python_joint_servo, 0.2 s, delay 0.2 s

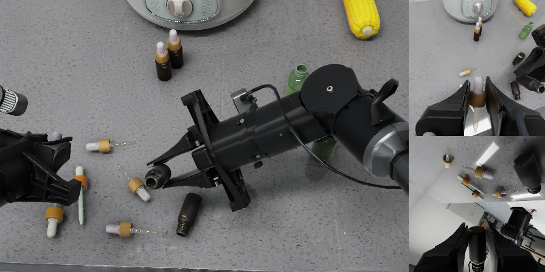R joints 23 108 -83 64 64 46, 308 54 108, -12 85 -52, -74 -42 -53, 22. L joints -23 64 -59 -2 42 -3, 296 172 182, 68 -27 -68, -36 -93 1, 18. Camera 11 -15 690, 51 4 -86, 3 -100 -2
right.servo_j([0.402, 1.887, -1.443, 1.123, 1.121, 0.797])
right.gripper.move(0.022)
left.servo_j([-0.408, 1.109, -1.033, -0.040, 0.731, -0.044])
left.gripper.move(0.018)

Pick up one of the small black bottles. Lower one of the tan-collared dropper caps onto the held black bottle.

right.servo_j([0.433, 1.910, -1.481, 1.318, 1.146, 1.069])
right.gripper.move(0.011)
left.gripper.move(0.006)
